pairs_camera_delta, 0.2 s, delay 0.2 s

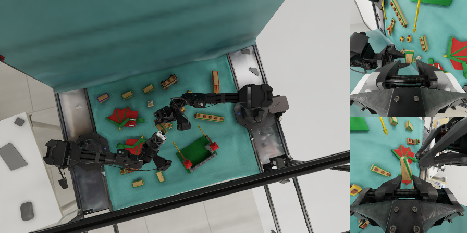R -77 31 1297, -58 53 62, -68 9 -72, 31. L -75 89 1255, 36 -49 79, -56 56 61, 49. Camera 1495, 1 -12 -99

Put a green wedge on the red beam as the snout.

R: grip=-31 | L: position x=+4 y=-11 z=+23 rotation rx=+2.7 ry=-1.4 rz=+2.8 grip=+1
